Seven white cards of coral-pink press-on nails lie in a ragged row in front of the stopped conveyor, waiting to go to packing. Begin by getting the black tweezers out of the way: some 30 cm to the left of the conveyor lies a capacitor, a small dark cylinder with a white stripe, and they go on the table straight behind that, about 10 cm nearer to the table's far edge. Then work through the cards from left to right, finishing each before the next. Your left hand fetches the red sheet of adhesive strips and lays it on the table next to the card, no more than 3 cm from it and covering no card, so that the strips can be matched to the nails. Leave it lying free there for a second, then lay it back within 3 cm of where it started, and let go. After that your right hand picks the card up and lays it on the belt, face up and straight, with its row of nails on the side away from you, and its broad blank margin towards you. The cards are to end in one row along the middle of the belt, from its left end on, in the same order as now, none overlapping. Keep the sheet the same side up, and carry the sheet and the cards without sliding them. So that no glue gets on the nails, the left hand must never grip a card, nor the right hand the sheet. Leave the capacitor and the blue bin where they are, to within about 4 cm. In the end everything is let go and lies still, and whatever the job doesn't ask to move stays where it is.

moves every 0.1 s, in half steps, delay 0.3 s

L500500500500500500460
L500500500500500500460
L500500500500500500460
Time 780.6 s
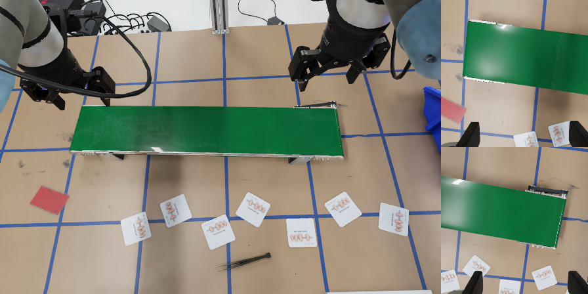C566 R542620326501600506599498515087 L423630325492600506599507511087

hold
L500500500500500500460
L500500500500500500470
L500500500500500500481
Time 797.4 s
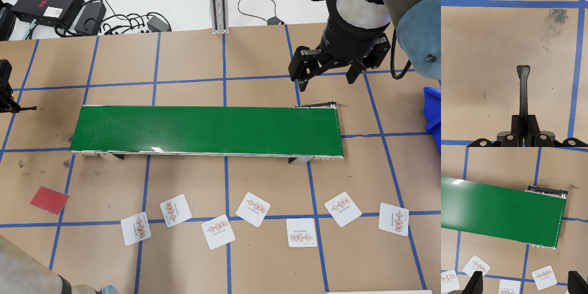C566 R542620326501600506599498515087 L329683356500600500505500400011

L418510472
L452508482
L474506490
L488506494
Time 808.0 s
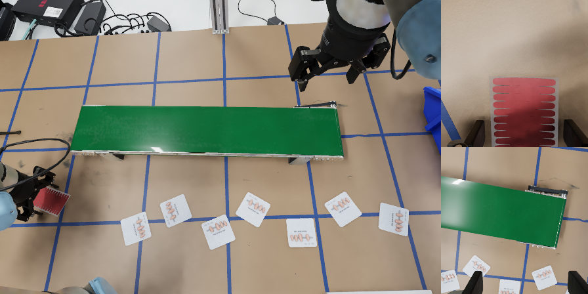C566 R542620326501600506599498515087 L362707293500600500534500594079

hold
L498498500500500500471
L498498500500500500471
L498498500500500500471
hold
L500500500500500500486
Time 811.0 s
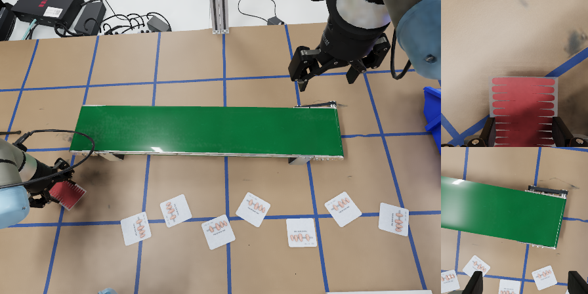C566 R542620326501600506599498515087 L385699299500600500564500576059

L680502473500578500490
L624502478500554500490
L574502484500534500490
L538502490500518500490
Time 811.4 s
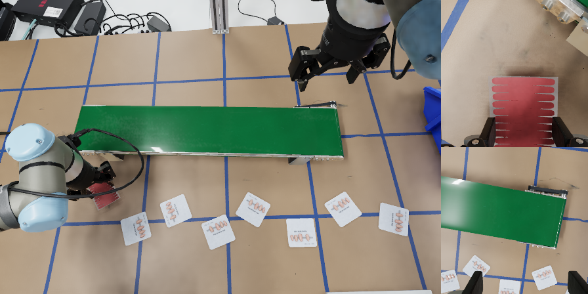C566 R542620326501600506599498515087 L407699299500600500586500552059

L518502494500508500490
L508502496
L504502496
L502502496
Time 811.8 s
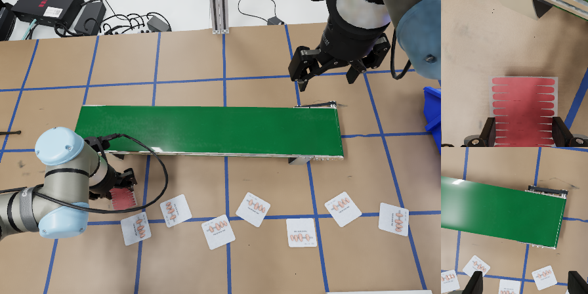C566 R542620326501600506599498515087 L419699297500600500594499535059

hold
hold
hold
hold
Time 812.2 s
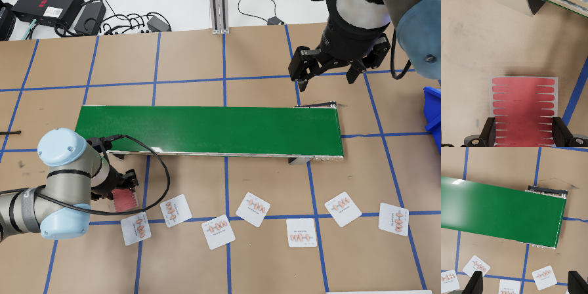C566 R542620326501600506599498515087 L420700296501600500594499534059

hold
L498514502
L498540502
L498554500
L500548500
L500534500
L500520500
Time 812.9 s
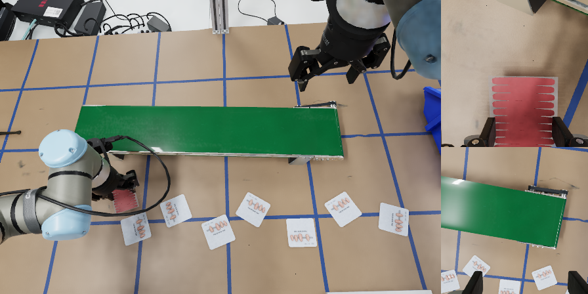C566 R542620326501600506599498515087 L420701296500600500594499534059

L500512500
L500506500
hold
hold
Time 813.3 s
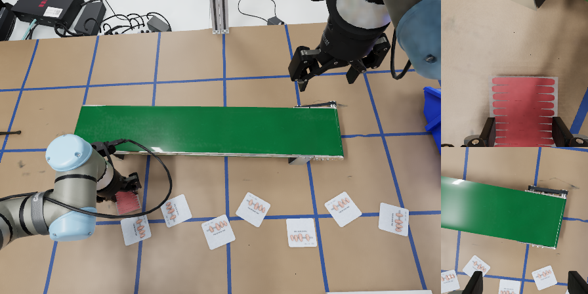C566 R542620326501600506599498515087 L420706296500600500594500534059

hold
hold
L500498500500500500520
L500498500500500500520
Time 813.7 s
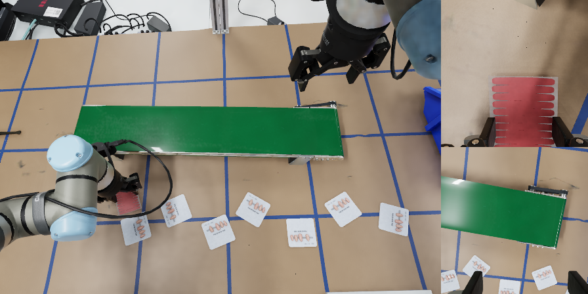C566 R542620326501600506599498515087 L420707296500600500594500534059

L500486500500500500520
L500474500500500502520
L500462502500500502510
L500456502
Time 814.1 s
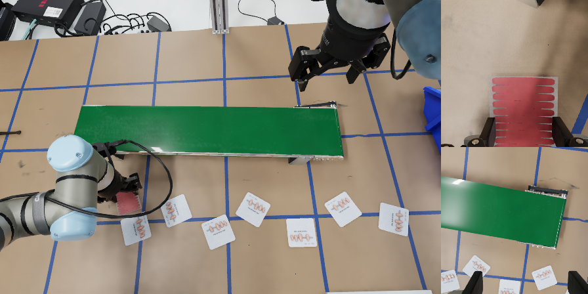C566 R542620326501600506599498515087 L420707296500600500594500534064

L500452502
L500462502
L500474502
L500484502
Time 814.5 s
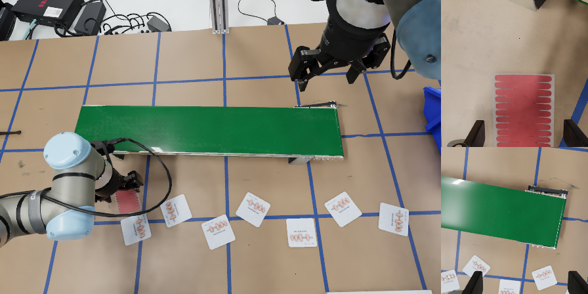C566 R542620326501600506599498515087 L420703296500600500594500535079

L500492502
L500496500
hold
hold
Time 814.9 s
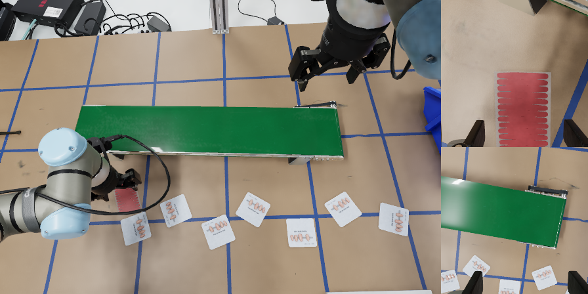C566 R542620326501600506599498515087 L419699296500600500594500535079

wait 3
L500518502
L500550502
L500566500
L500560498
L500542498
L500526498
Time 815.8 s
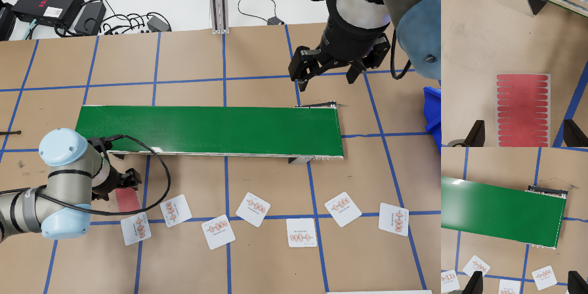C566 R542620326501600506599498515087 L419702297500600500594500535079

L500514498
L500508498
L500504498
hold
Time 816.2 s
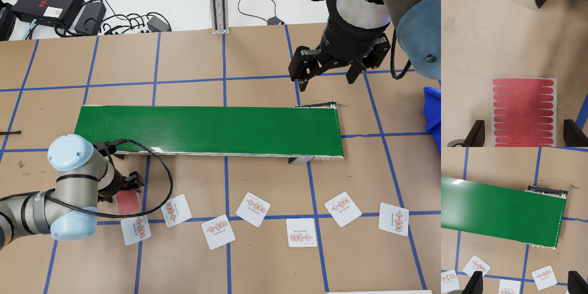C566 R542620326501600506599498515087 L419706296500600500594500534079

hold
hold
hold
L500500500500498500471
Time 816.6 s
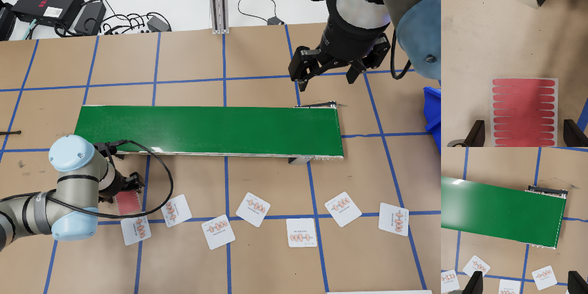C566 R542620326501600506599498515087 L419707296500600500594500534079

L500500500500498500471
L500500500500498500471
hold
L500500500500500498486
L500500500500500498491
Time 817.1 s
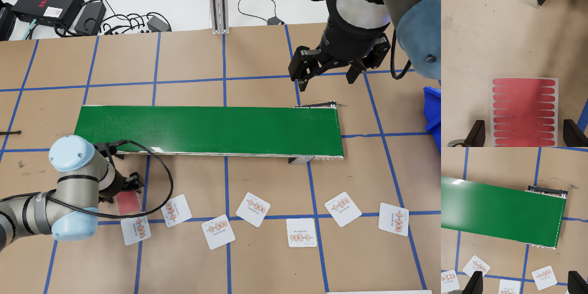C566 R542620326501600506599498515087 L419707296500600500594500535065

L500500500500500498491
L500500500500500500491
L500488500
L500476498
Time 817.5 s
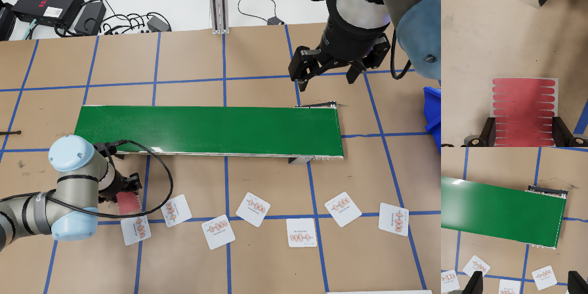C566 R542620326501600506599498515087 L419707296500600500594500535059

L500464500
L500456502
L500452502
L500462502
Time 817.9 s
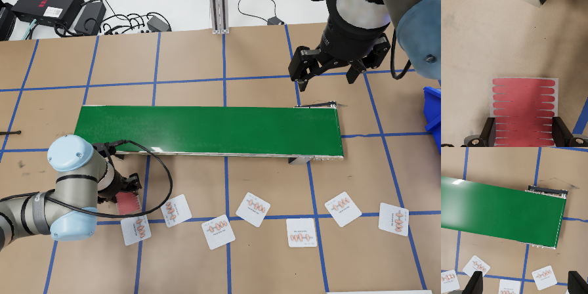C566 R542620326501600506599498515087 L419706296500600499593500536059

L500472502
L500482504
L500490504
L500494504
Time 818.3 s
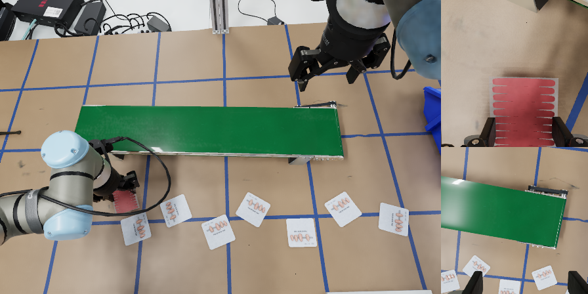C566 R542620326501600506599498515087 L419701296500600499593500536059

L500496504
L500496502
hold
L486500504500494500490
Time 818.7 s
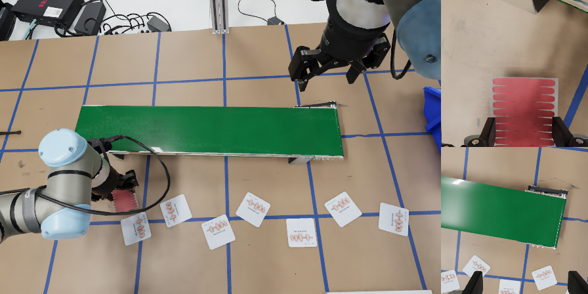C566 R542620326501600506599498515087 L419700296500600500593500536059

L444500512500476500490
L382502520500448500490
L316502523500420500490
L260502513500396500490
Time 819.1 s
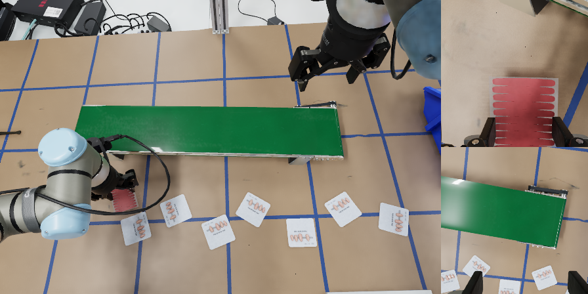C566 R542620326501600506599498515087 L419700296500600500593500536059

L300502507500414498490
L280502489500406498490
L280502471500404498490
L284502459500406498490
